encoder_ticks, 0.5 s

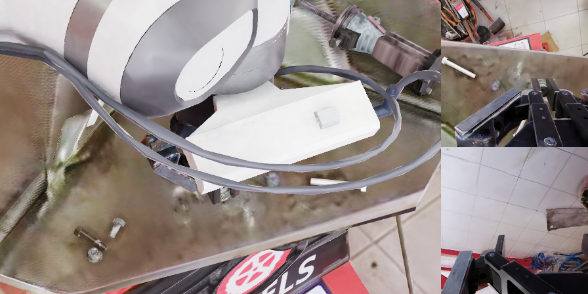R joints -1 -63 -9 -159 -5 126 -6, 351 -437 -99, 49 1 -87, 0 100 1, 88. L joints 1 -13 -8 -90 -2 77 -62, 443 316 61, -1 0 -100, -83 56 1, 14. Camera 13 55 810, 50 31 -81, 53 -85 1
2034,1326,1945,237,1993,3483,1981,88,2064,1895,1961,1022,2030,2920,1341,14

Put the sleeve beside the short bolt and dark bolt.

2034,1326,1945,237,1993,3483,1981,88,2125,1749,1976,866,2019,2934,1114,0
